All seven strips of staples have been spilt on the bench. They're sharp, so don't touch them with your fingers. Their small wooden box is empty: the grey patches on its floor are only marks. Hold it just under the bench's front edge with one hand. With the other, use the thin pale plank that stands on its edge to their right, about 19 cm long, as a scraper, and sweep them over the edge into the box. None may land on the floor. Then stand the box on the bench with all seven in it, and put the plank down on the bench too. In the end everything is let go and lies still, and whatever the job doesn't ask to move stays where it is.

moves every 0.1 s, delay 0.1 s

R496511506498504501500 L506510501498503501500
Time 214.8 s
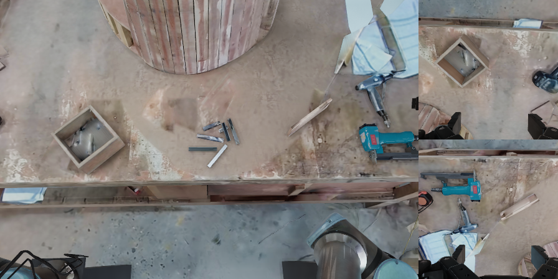C568 R623643337497588547400499495088 L369645326498589545400500496087

R492522512496508502500 L512520502496507502500
R485541522493515503500 L523537503493513503500
R480556531490521505500 L533551505491518504500
R474570538487526506500 L541565506488523505500
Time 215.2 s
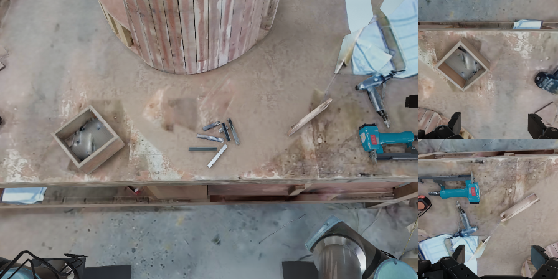C568 R622647339498589545400497501088 L371649327499591542400499501087

R470579544485529506500 L547574507486526505500
R468585547484531506500 L551580507485528506500
R466588548484532506500 L553583507484529506500
R465590548484533506500 L554585507484530506500
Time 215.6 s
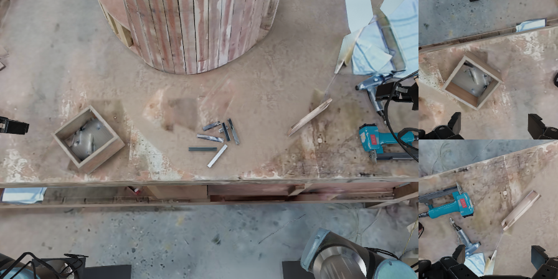C568 R615665349502594534403494525088 L381666329503595532402496521087

R465591548484533507500 L554586506484530506500
R465591548484534507500 L554586506484530506500
R465590549484534507500 L553586506484530507500
R466587548484533507500 L551582506485529506500
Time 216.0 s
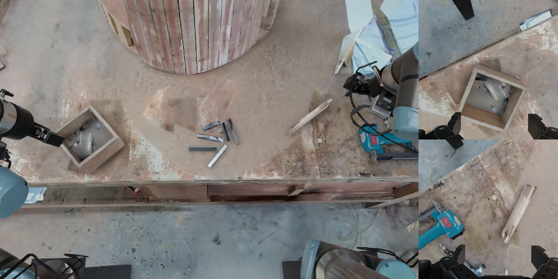C568 R607687361504598519414493551088 L394686331504598518411495545087

R467585547484531506500 L549579505485528506500
R472574540486527505500 L542568504487524505500
R476564535488523504500 L536558503489520504500
R483545524492516503500 L525541502493514503500
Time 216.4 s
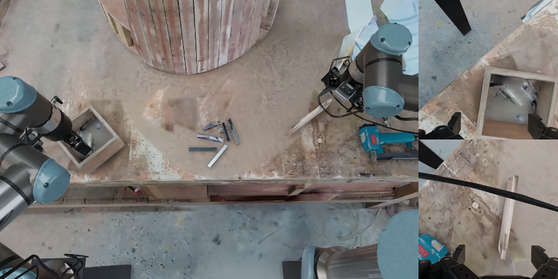C568 R599707372502600506431497572088 L406704332502600505424498565087

R489528515495510502500 L516526501495509502500
R494516509498506501500 L509515501498505501500
R497507505499503501500 L504507500499503501500
R498503503 L502504500
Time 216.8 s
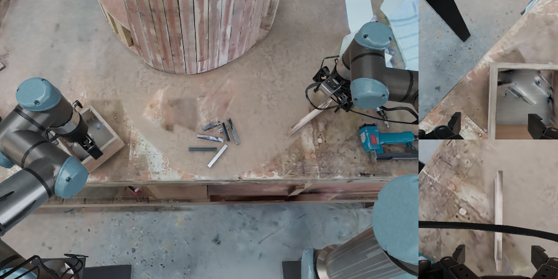C568 R596715376500600500439500579088 L411712333500600500430500571087

R499501502 L501502500
hold
hold
hold
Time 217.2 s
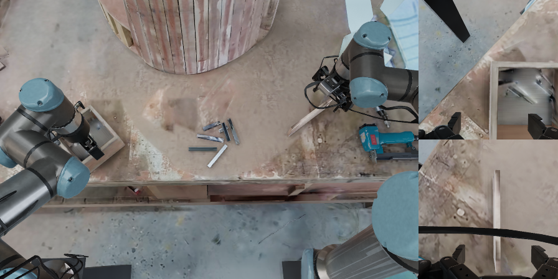C568 R596716377500600500439500580088 L411713333500600500431500572087

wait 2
R501508500 L500508500
R501516501 L499517501
R502531502 L499532502
R503543503 L499544502
R503546502 L498548502
R503545502 L499547501
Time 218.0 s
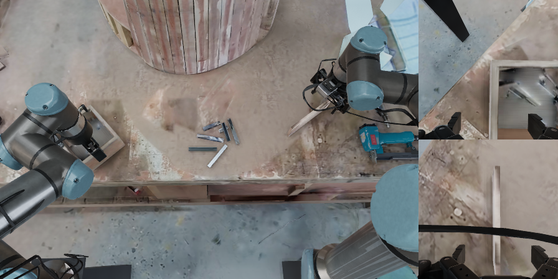C568 R596722377500600500439500580088 L411719333500600500431500572087

R502539501 L499541501
R501534500 L499536500
R501524499500500500460 L499525500500500500460
R501516499500500500460 L499516500500500500460
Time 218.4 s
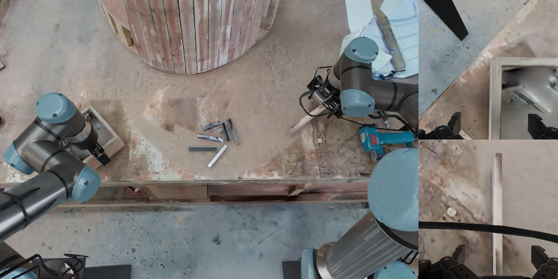C568 R596731378500600500439500580088 L411730333500600500431500572087

R501509499500500500460 L499509500500500500460
R501505499 L499504500
R500503500500500500460 L499502500500499500460
R500502500500500500460 L499501500500499500460
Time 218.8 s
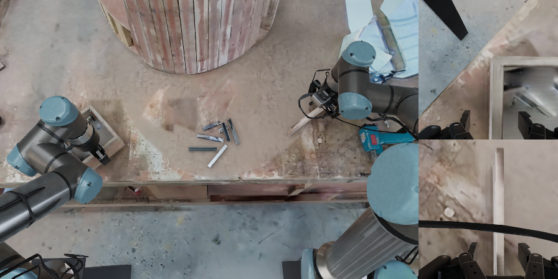C568 R596734378500600500439500579053 L411733333500600500431500572059

R500501500500500500460 L500500500500499500460
R500500500500500500460 L500499500500500500460
R500500500500500500464 L500499500500500500460
R500499500500500500480 L500499500500500500466
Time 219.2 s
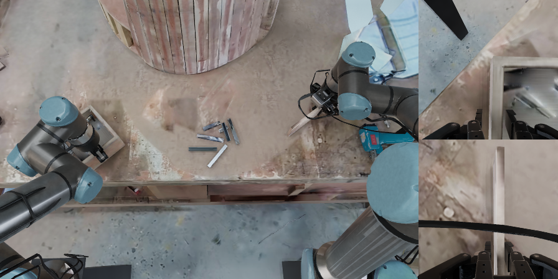C568 R596735378500600500439500579015 L411733333500600500431500572027

R500499500500500500490 L500499500500500500480
R500499500500500500490 L501499500500500499486
R500499500500500500490 L501499500500500499486
L501499500500500499486
hold
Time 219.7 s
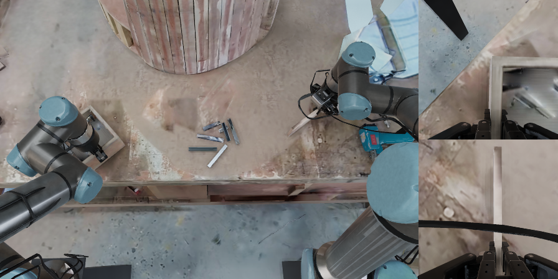C568 R596735377500600500439500579010 L411733333500600500431500572014

hold
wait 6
R500491500 L501489499
R500482500 L502478498
R497473500500498500490 L507466493500501501490
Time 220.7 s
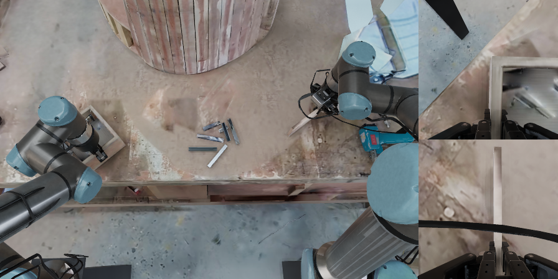C568 R596734378500600500439500579010 L411732333500600500431500572014

R493467500500496500490 L512459489500502500490
R482471500500488500490 L523465478500506500490
R471477500500481500490 L533473469500510500490
R456485501500472500490 L548483454500515500490
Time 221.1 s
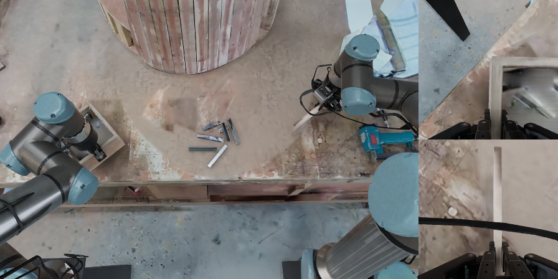C568 R595727378500600500436500577010 L414724331500600500432500573014

R444491501500465500490 L560491442500519500490
R435496502500459500490 L569496431500522501490
R429499502499455500490 L574499425500524501490
R425501502499452499490 L577501422500525501490
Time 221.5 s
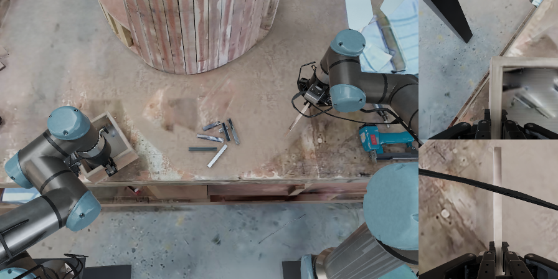C568 R583724378500600501418499557010 L427721318500600500443500582014

R424501502499451499490 L579501420500526501490
R423501502499450499490 L579502420500526500490
R423502502500450500490 L580501419501526500490
R423502502500450500490 L579501420501526500490
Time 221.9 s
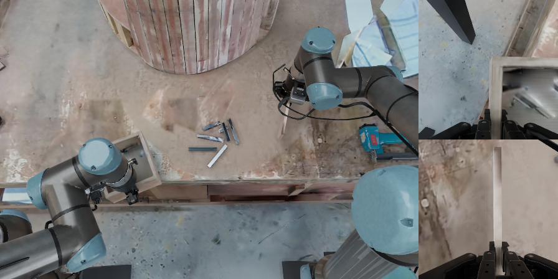C568 R565723379500600500402500521010 L447721300500600500462499593014

R423502501500450500490 L579501420501526500490
R422502501499450500490 L572504427500524500490
R422502501499450500490 L567506434500522500490
R424502501499452500490 L557520449500517500490
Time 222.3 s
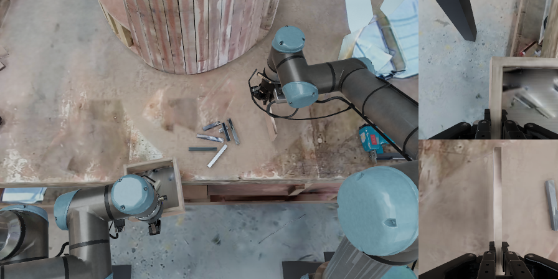C568 R547723380500600500402500479010 L465721282500600501483499599014

R427502501499453500490 L549532461500514500490
R435505501500458500490 L538549477500509500490
R442507500500463500490 L529561490500506500490
R455516499500472500490 L522570499500503500490
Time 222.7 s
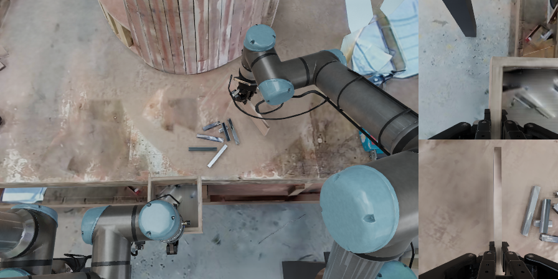C568 R529723380500600500417500444010 L478728272500600501495499600014

R466524497500480499490 L517576504
R477529496499488499490 L513570506
R485532496500493499490 L511563507
R492526497500497500490 L507545505
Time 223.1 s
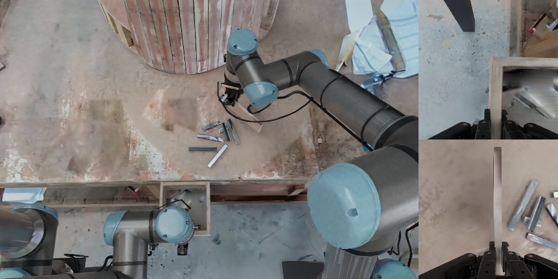C568 R520728380500600500430500429010 L483744272501600501497499600014

R496519497 L504529503
R498512497 L501516502
R499508498 L500508501
R499505498 L499504501
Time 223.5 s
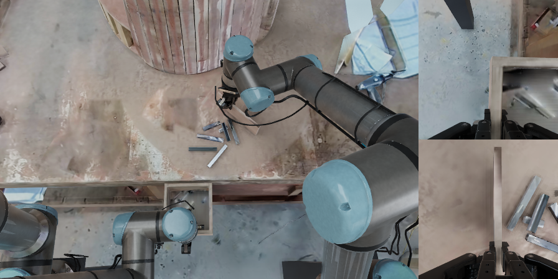C568 R519732380500600501431500428010 L484753273501600501497499600014

R500504498 L499503500
R500503498 L499502500
R500502499
hold
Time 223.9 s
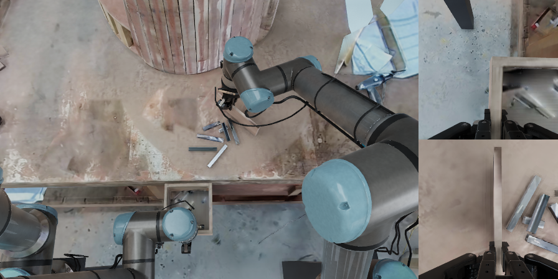C568 R519733379500600500431500428010 L484754273500600501497499600014

hold
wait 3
R493499492
R485499485
R477499476
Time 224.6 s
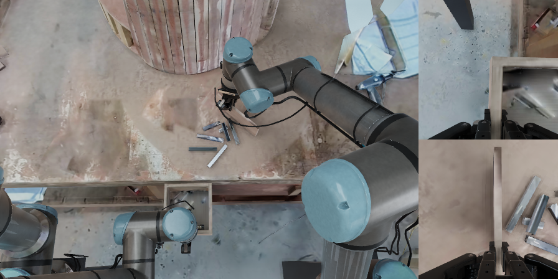C568 R518734379500600500431500427010 L484754273500600501497499600014

R471499470
R468498466 L501499501
R466498464
R465498463
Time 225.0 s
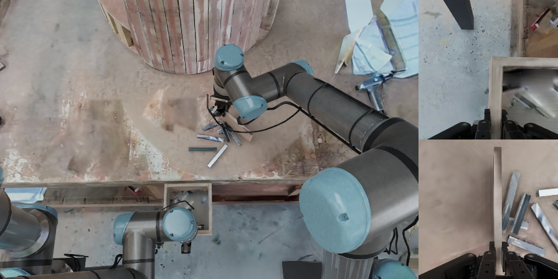C568 R512734372500600500431500427010 L484754273500600501497499600014

R464499462
R464499462
R464499462
R464499462
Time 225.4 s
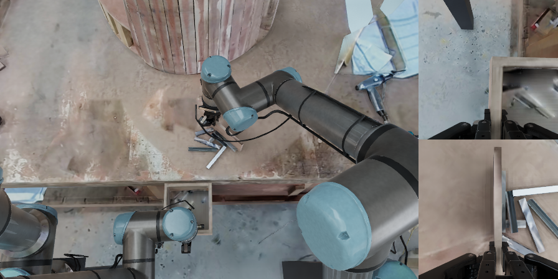C568 R503734363500600500431500427010 L484754273500600501497499600014

R465498462
R466498464
R468498466
R476499475
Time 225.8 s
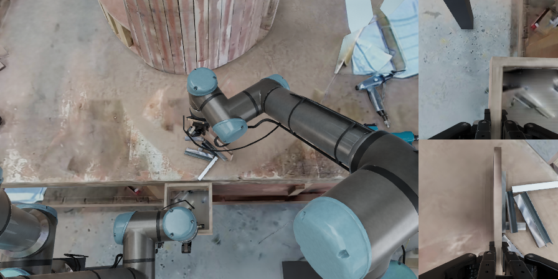C568 R495734354500600500431500427010 L484754273500600501497499600014

R484499483
R491499490
R496499495
R498499498
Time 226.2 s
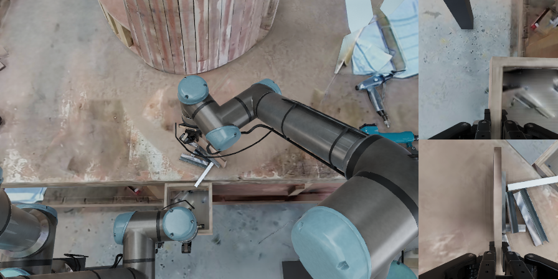C568 R490734349500600500431500427010 L484754273500600501497499600014

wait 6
R498500498 L500500502
R495500496 L500500503
R489500490 L500500503
R483500484 L500500503
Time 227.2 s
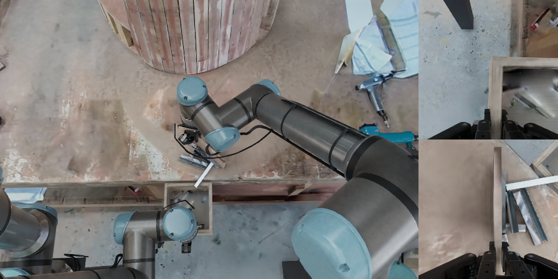C568 R489733348500600500431500428010 L484754274500600501497499600014

R478500480
R475501478
R474502476 L500500501
R473502476 L499500500
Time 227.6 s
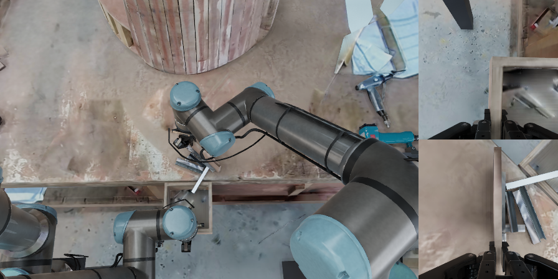C568 R485733344500600500431500428010 L484754274500600501497499600014

R473502475 L496500500
R473501475 L493500499
R473501475 L486500499
R473501475 L480499499
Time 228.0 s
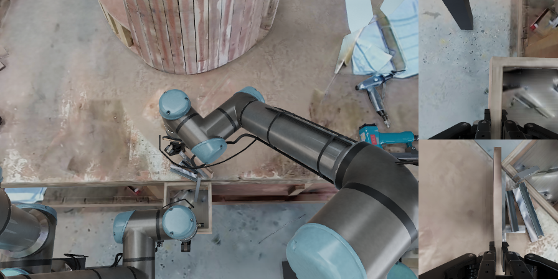C568 R479733339500600500431500428010 L484754274500600501497499600014

R472502475 L473499499
R472502475 L468499499
R472502475 L467499499
R473502475 L468499499
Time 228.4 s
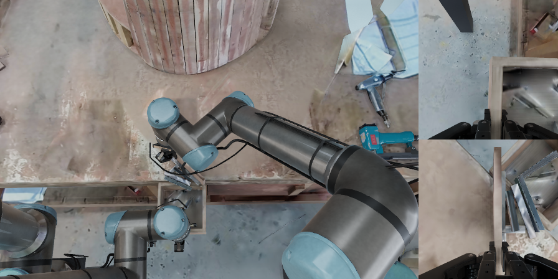C568 R472733333500600500431500428010 L478754274500600501497499600014

R473502474 L471499499
R473501474 L473499499
R473501474 L474499499
R473501475 L475499499
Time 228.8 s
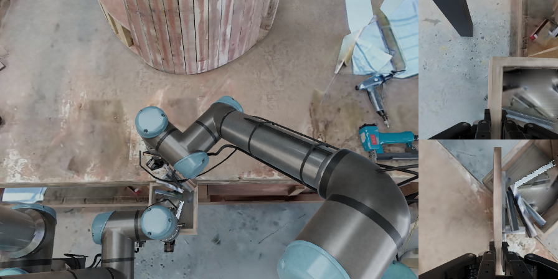C568 R466733327500600500431500428010 L471753274500600501497499600014

R473502475 L470499499
R473502475 L466500499
R473502475 L459500499
R472502475 L454500499
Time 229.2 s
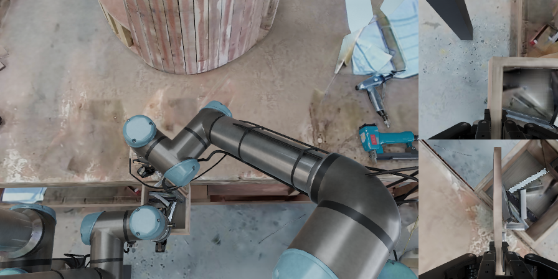C568 R460733321500600500431500428010 L464753274500600501497499600014

R473502475499496499490 L451500499
R473502475499493499490 L450499498
R474502476499483499490 L455499498
R475502476500474500490 L460500499
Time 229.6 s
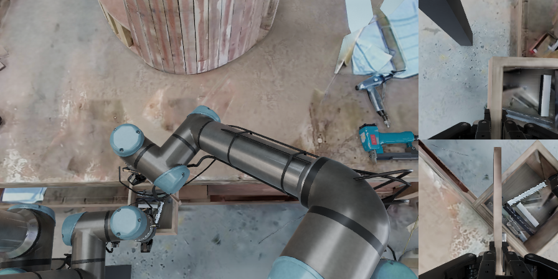C568 R453733315500600500433500426010 L453753273500600501497499600014

R476502475500464500490 L469500499
R478502475500457500490 L477500499
R481501474500461500490 L485500499
R485501474500467500490 L491500499
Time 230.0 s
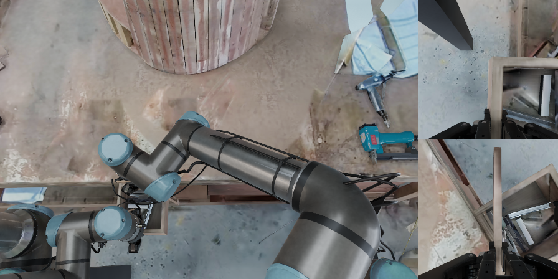C568 R448733310500600500455500411010 L445753273500600501497499600014

R489490480500478500490 L495500500
R493479486500487499490 L497500500
R500470495500494499490 L498500500
R505462503
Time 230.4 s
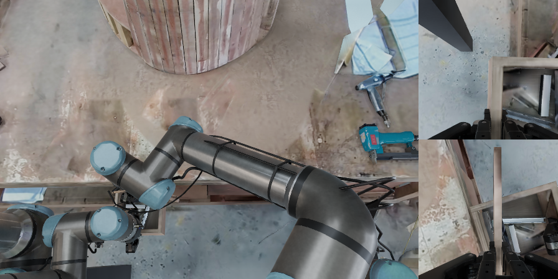C568 R445731305500600500475500403010 L443753273500600501497499600014

R517469514500501500490
R527478525500503500490
R542488539500505500490
R555496550499507500490
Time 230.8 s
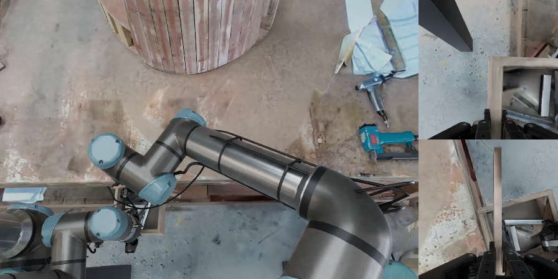C568 R448724308500600500475500403010 L443753273500600501497499600014

R564500559500508500490
R571503565500509500490
R574504568500510500490
R576505570500510500490
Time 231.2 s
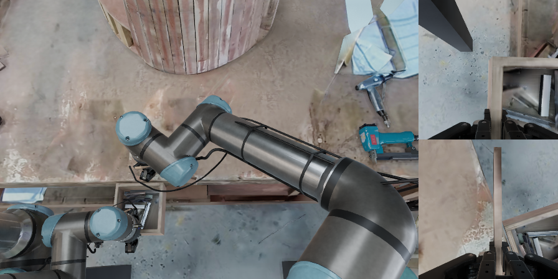C568 R462723321500600500469500405010 L443753273500600501497499600014

R577505571500510500490
R578505571500510500490
R575505569500510500490
R573505567500510500490
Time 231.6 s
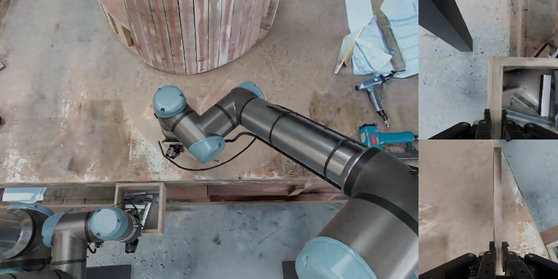C568 R481724338500600500461500408010 L443753273500600501497499600014

R563504557500508500490
R554504549500507500490
R537502533500505500490
R523502521500503500490
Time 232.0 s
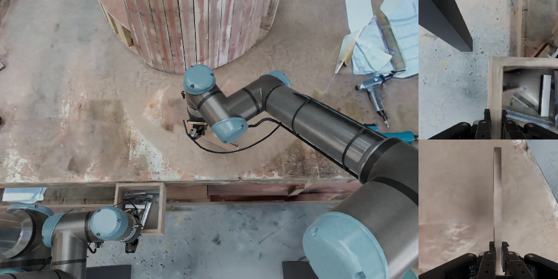C568 R496725353500600500454500411010 L443753273500600501497499600014

R513501511
R506501505
R503500502
hold
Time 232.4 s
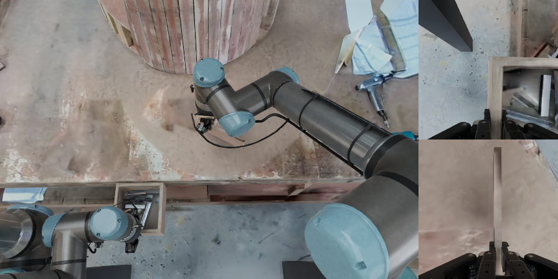C568 R500726357500600500453500412010 L443753273500600501497499600014

hold
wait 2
R499508500 L500490498
R499515499501500500490 L500479497
R499522499 L502459495
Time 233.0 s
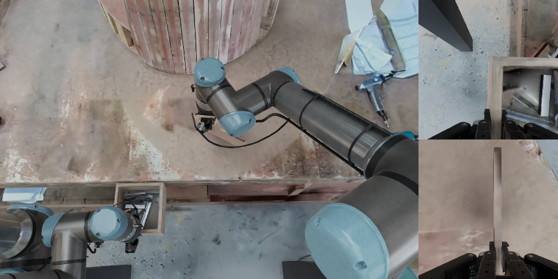C568 R501726357500600500453500412010 L443753273500600501497499600014

R499528499502500499490 L505441494
R499526498 L506433494
R499522499 L506430495
R499516499 L505439505
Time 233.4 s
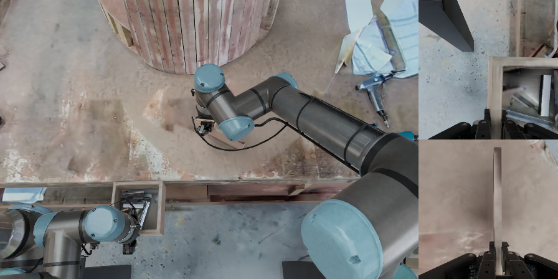C568 R501731357501600502453502412010 L444741272500600501497499600014

R499510499 L503448515
R499506499 L501464534
R500504499 L498477550
R500503499 L496488569
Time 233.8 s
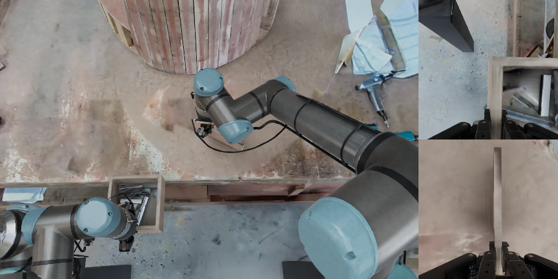C568 R501734357501600502453502412010 L445728275500600501497499600014

R500503499 L494495584
R500502499 L493498595
L492500602
L492501601
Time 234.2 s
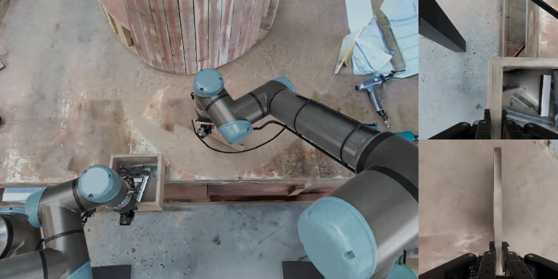C568 R501734357501600502453502412010 L444726293500600501497499600014

L492501598
L493502583
L494503570
L496511549
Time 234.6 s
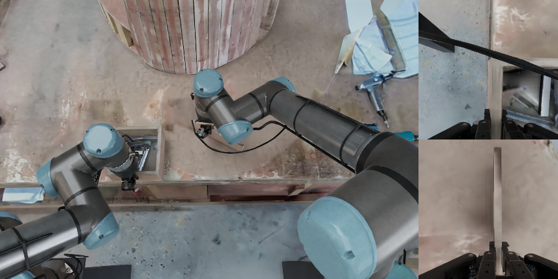C568 R501734357501600502453502412010 L442726316500600501497499600014

L497519533
L498521519
L499521510
L500515505
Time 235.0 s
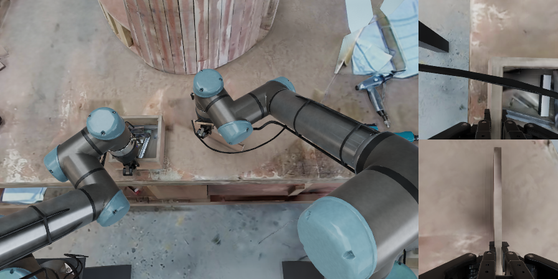C568 R501734357501600502453502412010 L442729325500600501497499600014

L500511502
L499507501
L499504500
L499502500
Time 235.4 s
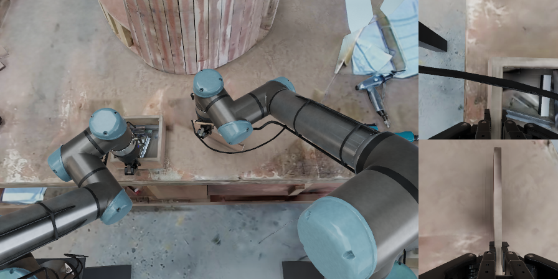C568 R501734357501600502453502412010 L442732326500600501497499600014

L499502499
L499502499
hold
hold
R499500501500500500526 L500500500500500501516
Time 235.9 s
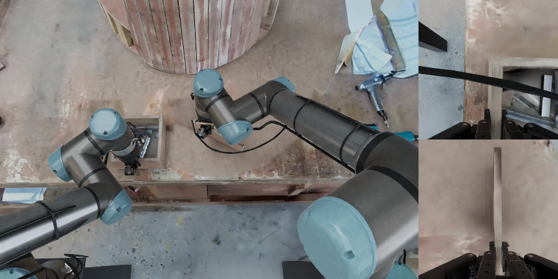C568 R501734357501600502453502412010 L442733326500600501497499600014

R499499501500500500526 L500499500500500500516
R499499501500500500526 L500499500500500500516
R500499500500500500526 L500498500500500500516
R500490500500500500516 L501488500500500500515
